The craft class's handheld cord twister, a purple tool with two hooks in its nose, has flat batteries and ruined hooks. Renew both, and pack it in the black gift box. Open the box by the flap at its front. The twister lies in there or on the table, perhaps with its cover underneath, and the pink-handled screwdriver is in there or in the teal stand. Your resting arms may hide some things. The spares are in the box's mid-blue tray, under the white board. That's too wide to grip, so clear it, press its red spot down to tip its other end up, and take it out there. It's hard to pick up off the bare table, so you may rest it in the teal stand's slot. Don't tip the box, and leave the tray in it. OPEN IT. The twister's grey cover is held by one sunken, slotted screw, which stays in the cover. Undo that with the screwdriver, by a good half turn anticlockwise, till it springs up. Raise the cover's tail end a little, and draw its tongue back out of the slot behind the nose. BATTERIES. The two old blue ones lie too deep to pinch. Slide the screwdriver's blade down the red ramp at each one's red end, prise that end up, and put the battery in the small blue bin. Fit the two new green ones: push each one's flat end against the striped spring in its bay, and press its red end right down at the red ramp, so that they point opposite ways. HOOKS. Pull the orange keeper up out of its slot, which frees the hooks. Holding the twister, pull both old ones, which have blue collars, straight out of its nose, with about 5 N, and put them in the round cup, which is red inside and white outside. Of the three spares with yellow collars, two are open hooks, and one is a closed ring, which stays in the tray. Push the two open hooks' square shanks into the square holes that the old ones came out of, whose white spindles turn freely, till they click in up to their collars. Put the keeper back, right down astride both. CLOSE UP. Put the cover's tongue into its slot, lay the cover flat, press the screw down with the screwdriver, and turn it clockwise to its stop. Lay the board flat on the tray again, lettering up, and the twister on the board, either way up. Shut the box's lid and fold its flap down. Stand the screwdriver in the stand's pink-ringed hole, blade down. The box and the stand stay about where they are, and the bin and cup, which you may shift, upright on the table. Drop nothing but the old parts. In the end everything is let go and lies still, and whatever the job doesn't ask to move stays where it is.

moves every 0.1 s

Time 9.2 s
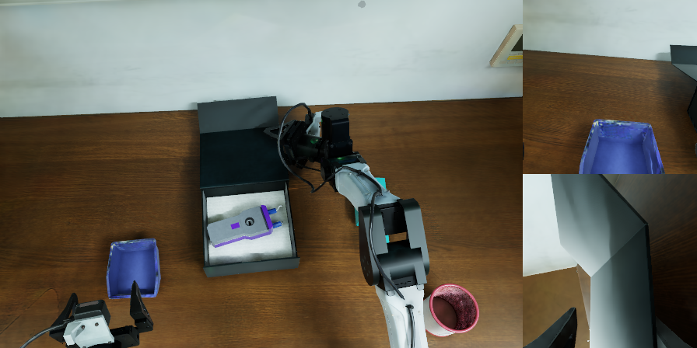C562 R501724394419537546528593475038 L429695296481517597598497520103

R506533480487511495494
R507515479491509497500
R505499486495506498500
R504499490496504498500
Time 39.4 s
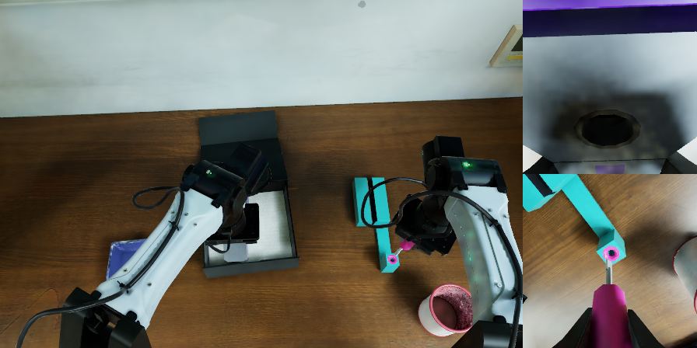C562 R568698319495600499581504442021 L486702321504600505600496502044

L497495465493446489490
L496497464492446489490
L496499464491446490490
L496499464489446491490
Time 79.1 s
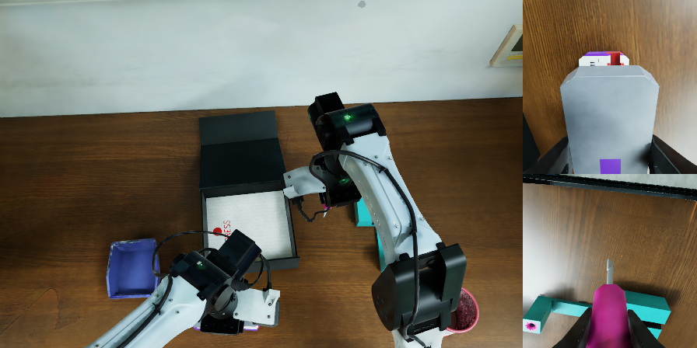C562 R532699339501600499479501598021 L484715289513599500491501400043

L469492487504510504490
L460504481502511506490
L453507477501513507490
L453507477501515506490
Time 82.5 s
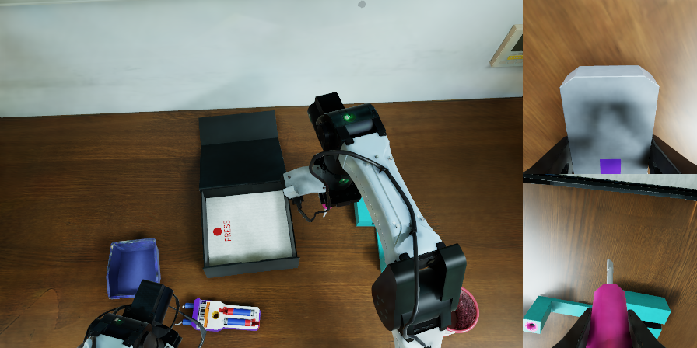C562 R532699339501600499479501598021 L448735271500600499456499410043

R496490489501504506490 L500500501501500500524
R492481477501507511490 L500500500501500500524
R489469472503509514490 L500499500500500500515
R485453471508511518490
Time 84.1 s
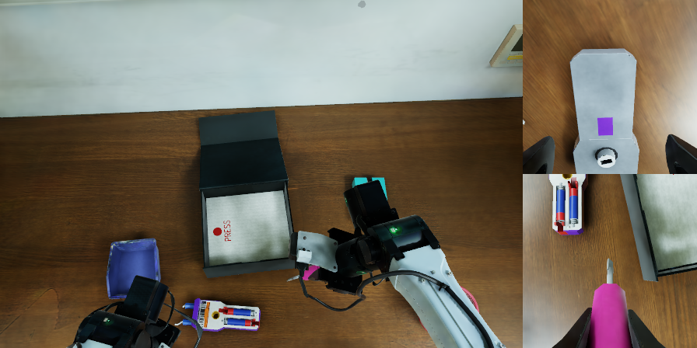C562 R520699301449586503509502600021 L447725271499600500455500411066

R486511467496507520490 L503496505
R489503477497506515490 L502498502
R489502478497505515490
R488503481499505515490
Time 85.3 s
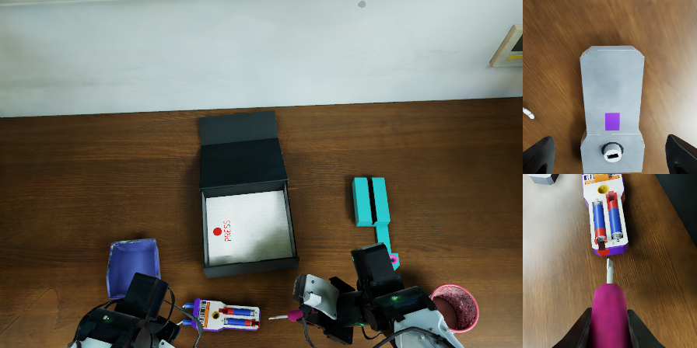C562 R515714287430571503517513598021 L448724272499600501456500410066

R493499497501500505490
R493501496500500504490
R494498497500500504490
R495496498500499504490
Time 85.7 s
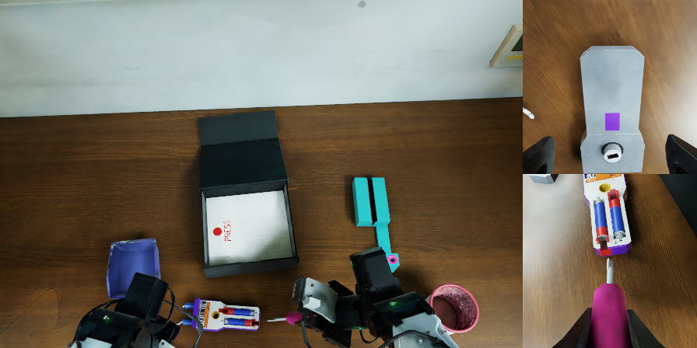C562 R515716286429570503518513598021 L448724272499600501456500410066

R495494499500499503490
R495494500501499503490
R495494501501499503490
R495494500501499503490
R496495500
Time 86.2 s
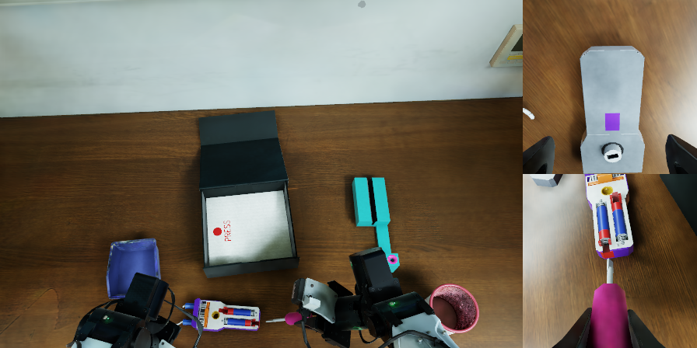C562 R514715285428569503517514598021 L448724272499600501456500410066

R497495501
R498496501
R499497501
R499497502
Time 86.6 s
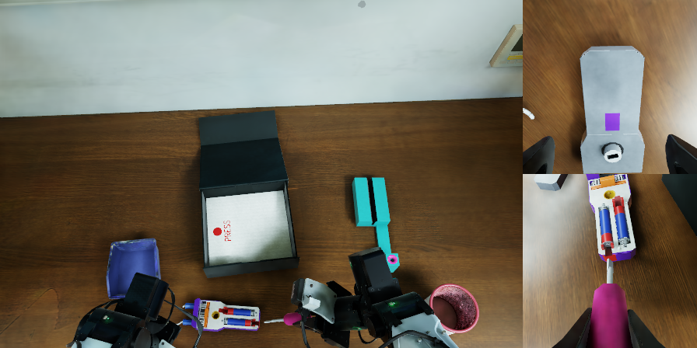C562 R514715285427568502516515598021 L448724272499600501456500410066

R500498502
R500498502
R500498501
R500498501
R500498501
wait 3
R497503500
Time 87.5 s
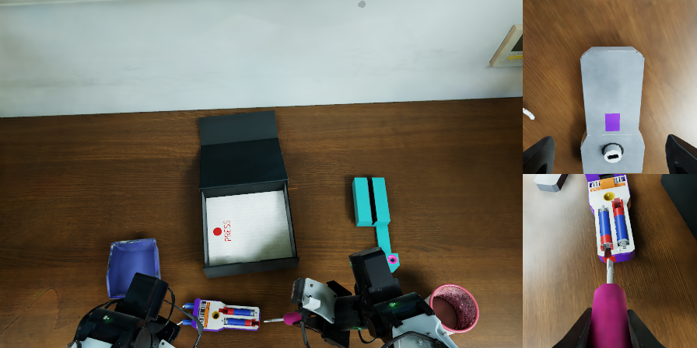C562 R513714286427568503516513598021 L448724272499600501456500410066

R495505500
R494509498
R498511495497501499490
R499514493495502498490
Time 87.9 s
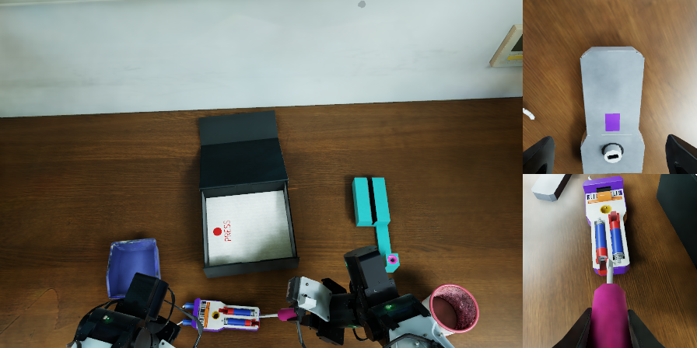C562 R511713287425566505515510598021 L448724272499600501456500410066

R499516493495502497490
R498517494495501497490
R500519494495502496490
R502518494494502496490
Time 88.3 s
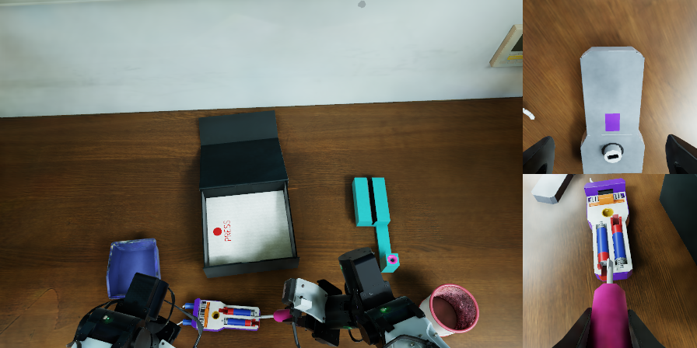C562 R509714286424565505515510598021 L448724272499600501456500410066

R504516494495502496490
R504514495495502496490
R504513495496501497490
R504513495496501497490
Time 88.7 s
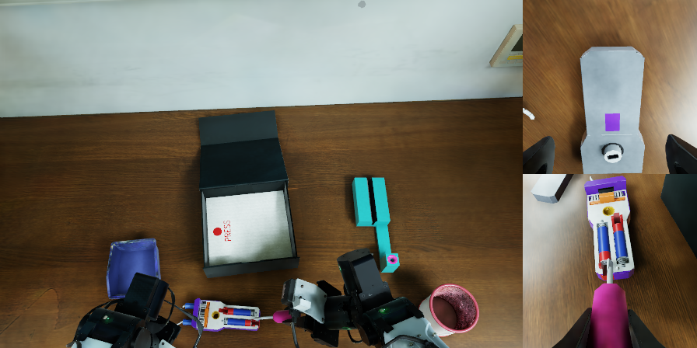C562 R509715286425566504515511598021 L448724272499600501456500410066

R505513495496501497490
R504511496497501497490
R503506499
R502503500
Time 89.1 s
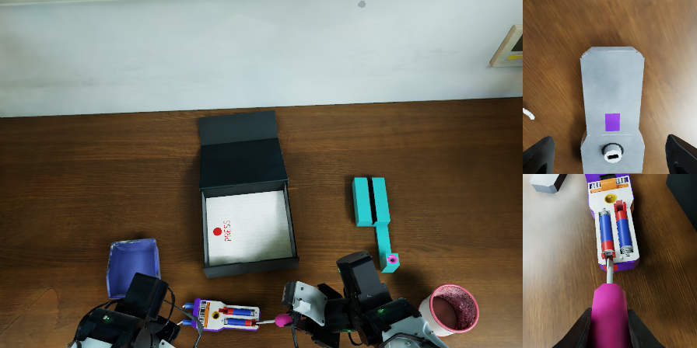C562 R510718285426568503516513598021 L448724272499600501456500410066

hold
hold
hold
R499502500509492499490
R499503500518484499490
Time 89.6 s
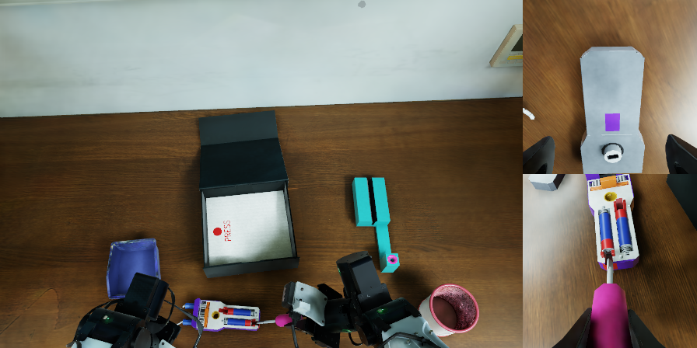C562 R510718285427568503514510598021 L448724272499600501456500410066

R498504500525477498490
R498504499529473497490
R498504499531471497490
R498504499533471497490
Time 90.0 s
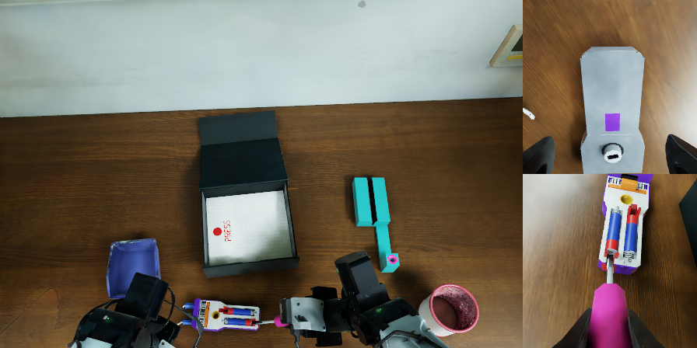C562 R509719285426568503490484598021 L448724272499600501456500410066

R498505499533470497490
R498505499533470497490
R497506499529473498490
R496506499525477499490
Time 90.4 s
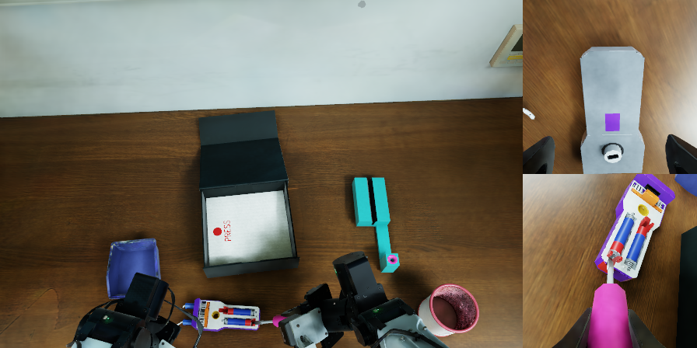C562 R509721285426567504465457583021 L448724272499600501456500410066

R495509498517485500490
R493510498510491502490
R495508497504495501490
R498505496501497500490
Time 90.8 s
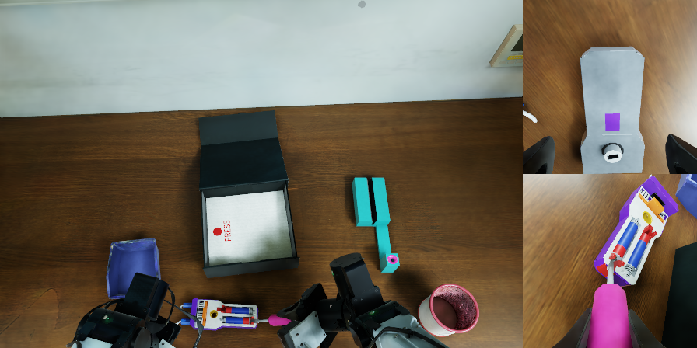C562 R507723286424565505460446574021 L448724272499600501456500410066

R500505496
R500505496
R500505496
R500505496
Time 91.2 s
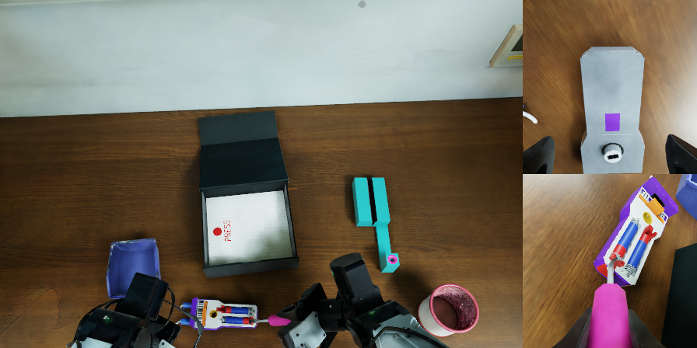C562 R507723286424564505459446574021 L448724272499600501456500410066

R501504496
R501504496
R501504496
R501504496
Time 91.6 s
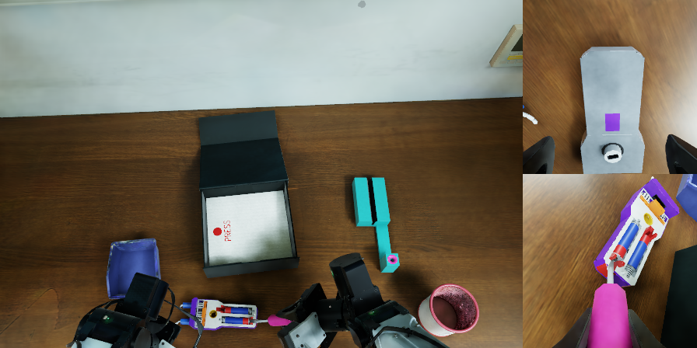C562 R507723285423564505459445573021 L448724272499600501456500410066

R501504496
R501504497
R502504497
R502504497
R502504498
R501503498
R501503498
R501503499
R502503499
R501503499
R501503499
R502503499
R502503498
R501503499
R502503499
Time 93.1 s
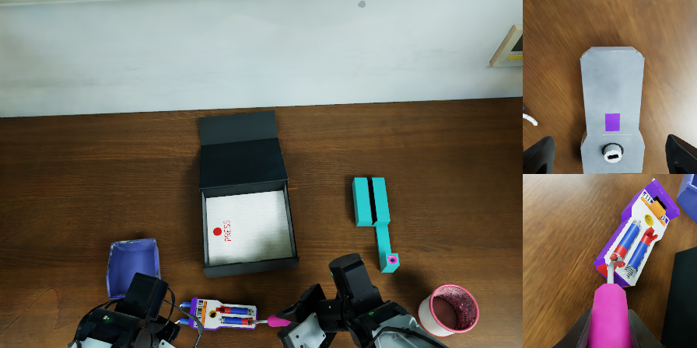C562 R507723285423564505458445572021 L448724272499600501456500410066

R502506499499500505490
R502508500500500510490
R503508499498500509490
R504507499498501511490
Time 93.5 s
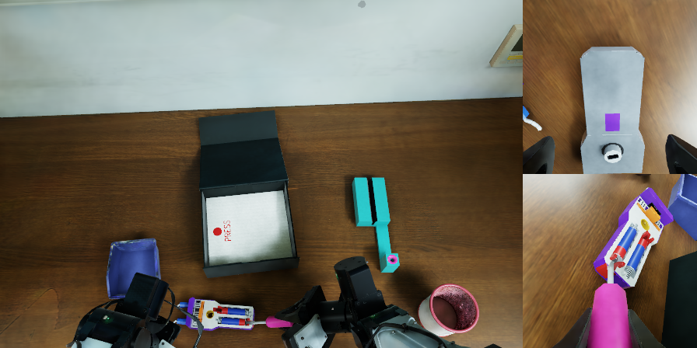C562 R506724285417555504463440571021 L448724272499600501456500410066

R505506501499501514490
R506501500498501512490
R505496500497502509490
R504494501498502505490
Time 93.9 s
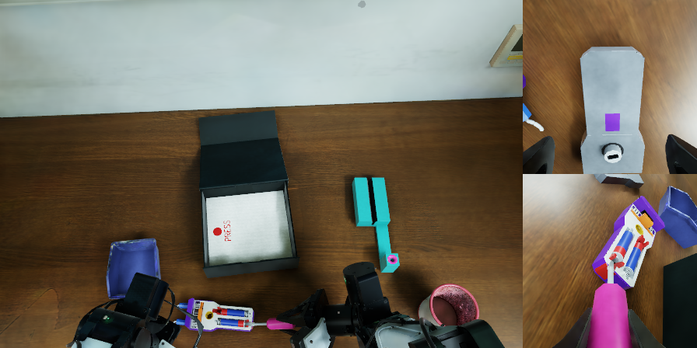C562 R507725284411546503470436570021 L448724272499600501456500410066

R503495502497502504490
R502494504498502503490
R502494505498502502490
R501494506499502502490
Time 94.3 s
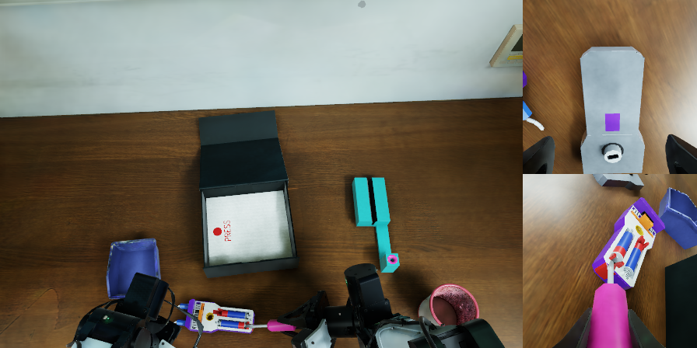C562 R507725283411545503470436571021 L448724272499600501456500410066

R501494507500502502490
R501494506
R501494506
R500495505
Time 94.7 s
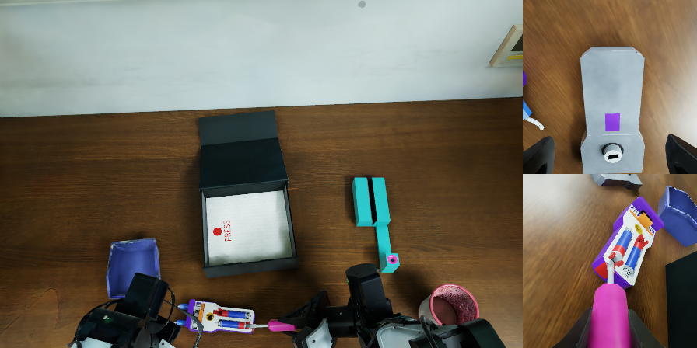C562 R507725283411545503471438573021 L448724272499600501456500410066

R499495505
R499495505
R499495505
R499495505
R499495504
R499495504
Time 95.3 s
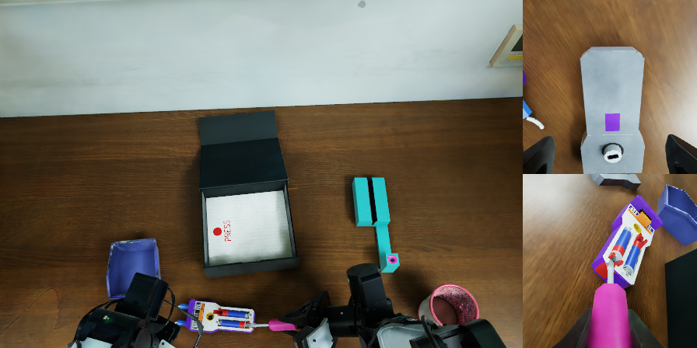C562 R507725284411545504472438574021 L448724272499600501456500410066

R499496504
R498496503
R498497503
R499497502
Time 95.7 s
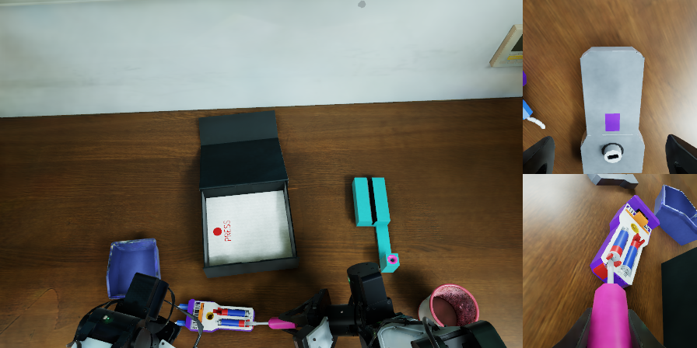C562 R507725285410544504473437573021 L448724272499600501456500410066

R499499501
hold
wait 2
R498494505503499501490
R496488510506499502490
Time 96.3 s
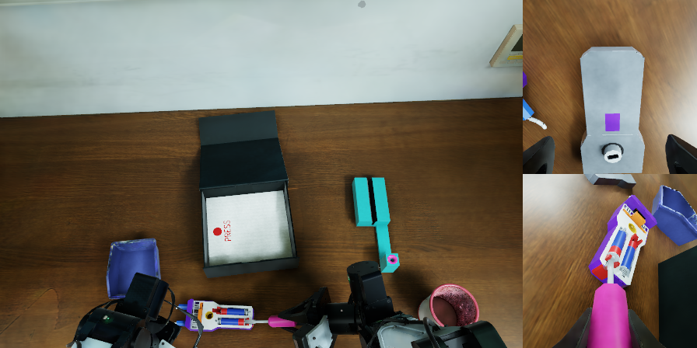C562 R507724285410544505473437572021 L448724272499600501456500410066

R502485509505499501490
R509485504503500499490
R513488498502500497490
R511491496502499496490
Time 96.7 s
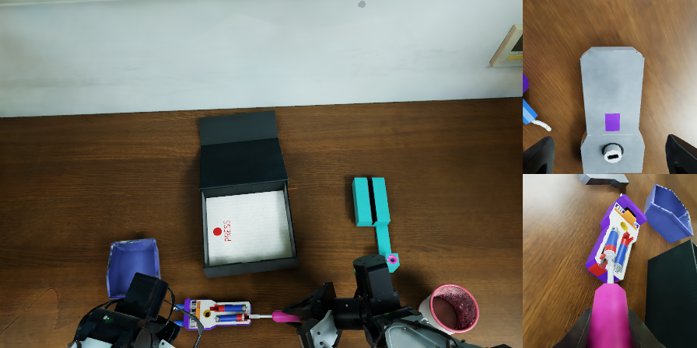C562 R510719287411546505472437572021 L448724272499600501456500410066

R509495496502498496490
R506498499502499497490
R508496498501499494490
R511494494498500491490
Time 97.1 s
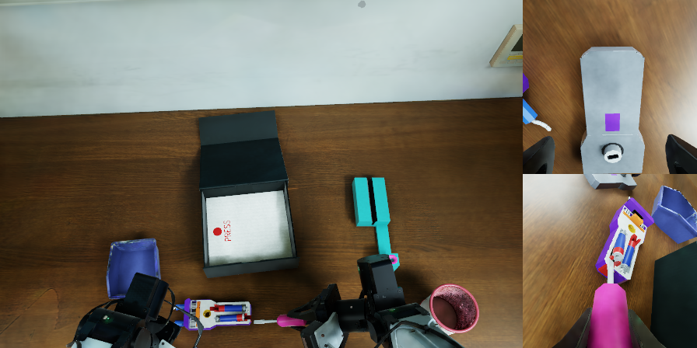C562 R512717284413550502468441574021 L448724272499600501456500410066

R509494499502500493490
R506498504505500496490
R504503503502500497490
R503505500
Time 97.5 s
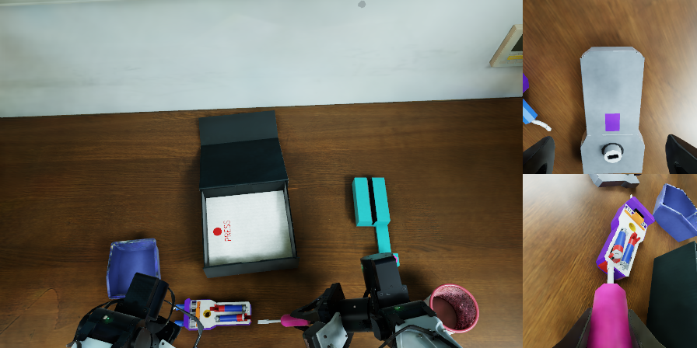C562 R513715284415553503466440572021 L448724272499600501456500410066

R502504500
R502504500
R502504500
R502503499
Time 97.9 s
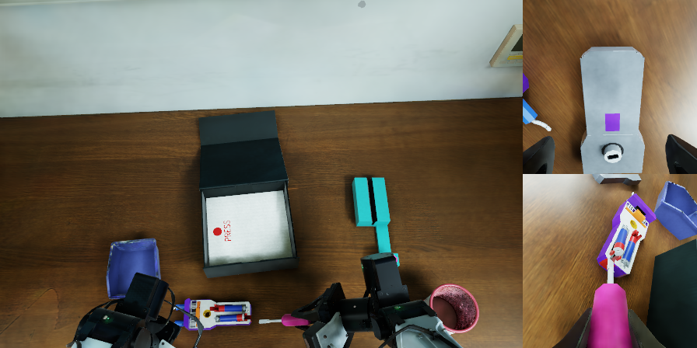C562 R514716284416554504465440572021 L448724272499600501456500410066

R501502499
hold
hold
hold
R509485505499505500490 L518491509501493499464
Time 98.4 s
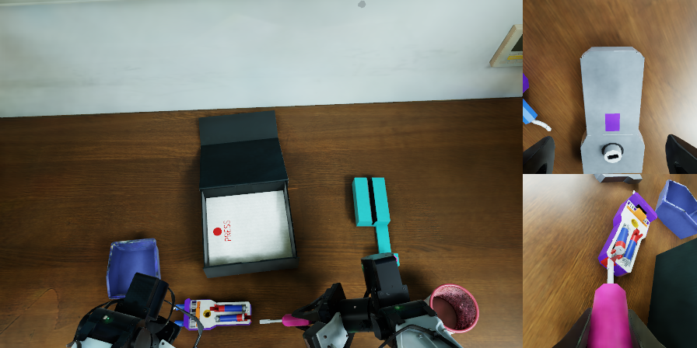C562 R514716284416554504465440572021 L448724272499600501456500410066

R517469510499509500490 L537481518501486497464
R532461524504517501490 L553483528501477495483
R543462534507521501490 L560490531500470494500
R551469535505525500490 L562498529498466494500
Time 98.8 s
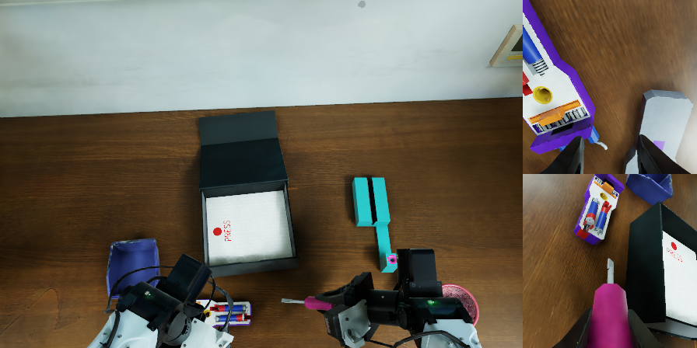C562 R526706292419555520482444581021 L465720281502600501468501405031

R552471535504525500490 L564499531498465493500
R539498527505519500490 L554502526498468494500
R526527518503513500490 L544506521497472495500
R511532504498506502490 L525513511497481496500
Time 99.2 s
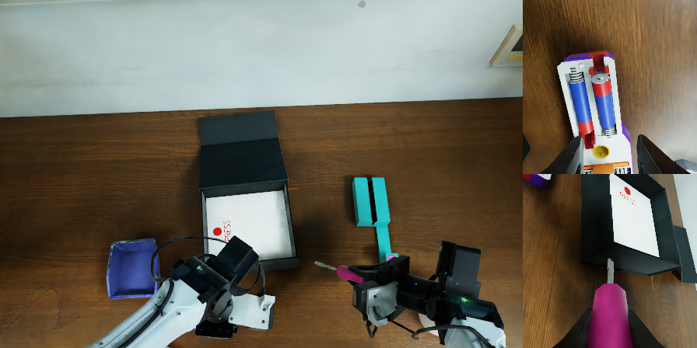C562 R539706304426553541497437577021 L482722289507600500494501400031

R502527491492503503490 L512517506499488497500
R498510493496501502490 L503512501499493499500
R498506494 L499510496498496500500
R498506494 L497509494497497501500
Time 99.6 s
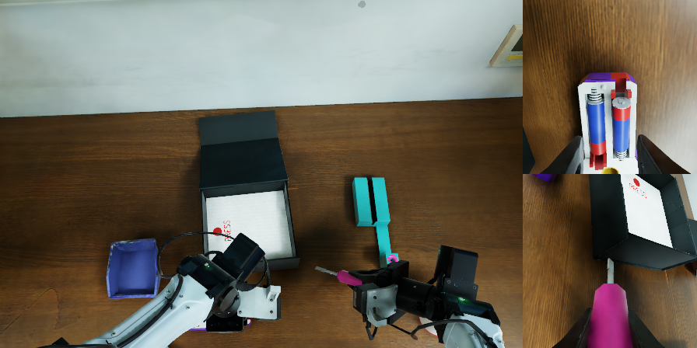C562 R540709303426554540499439580021 L484723291509600502501502400031

R498506494 L497508494497498501500
R498505495 L496508494497498501500
R498502497 L496508494
L497507495
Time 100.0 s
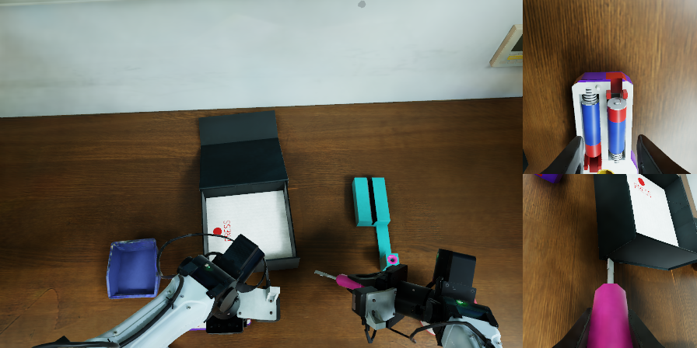C562 R540710302426555540500441581021 L484725290509600501502500400031

L498505497
L499502499
hold
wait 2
L501505499
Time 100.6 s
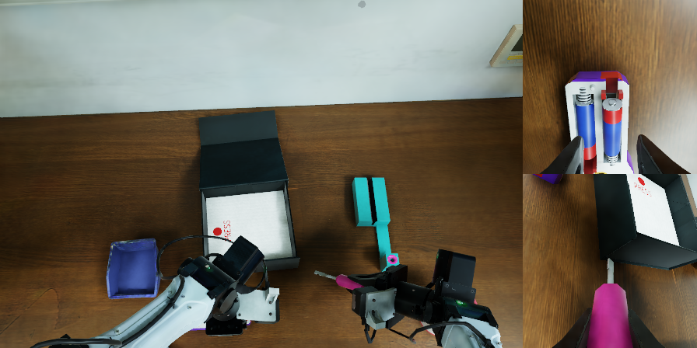C562 R540710301426555540500442581021 L484726290509600500503500400031

L502508499
L501509498
L502508498500501501487
L502508498500501500487
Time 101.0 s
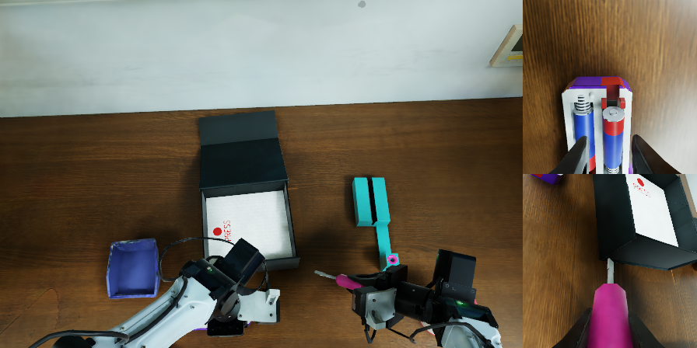C562 R539710301426554540500441581021 L484728290509600500503500400021

L502508498500501501494
L501509498
L502508499
L501505499
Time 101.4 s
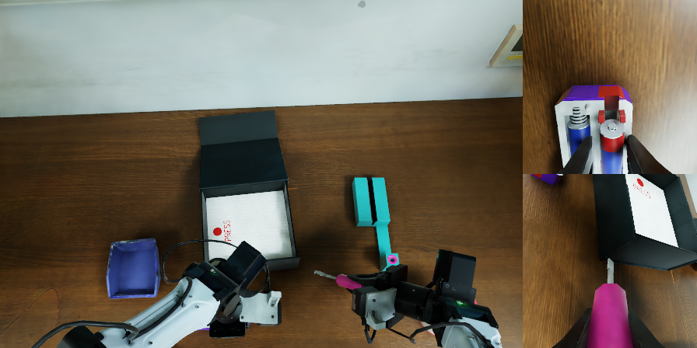C562 R539710301426554540500441581021 L485731289509600500503500400018

L500502499
hold
hold
L500501499500500500489
L500501499500500500489
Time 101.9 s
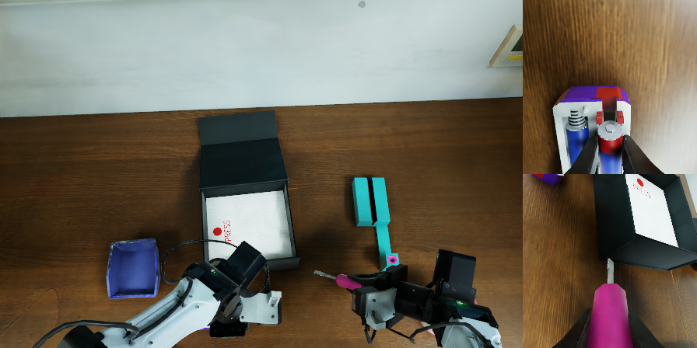C562 R539710301426554540500441581021 L485731290509600500503500400013

L500501499500501501495
L500501499500501501495
L500501499500501501495
L503494504502501499490
L507488509505501497490
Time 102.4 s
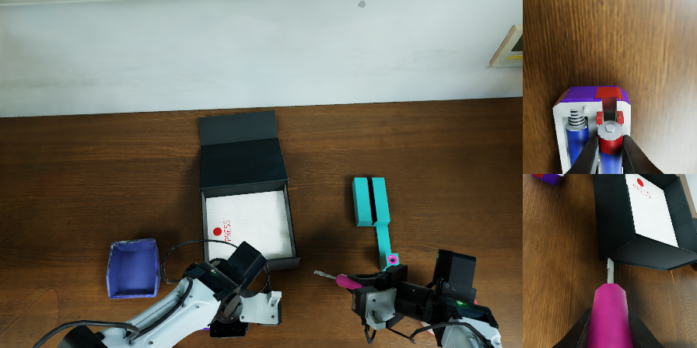C562 R539710301426554540500441581021 L485731290509600500503500400013

L510476509505500497490
L512464508505500497490
L511461506503500498490
L509462504502500499490
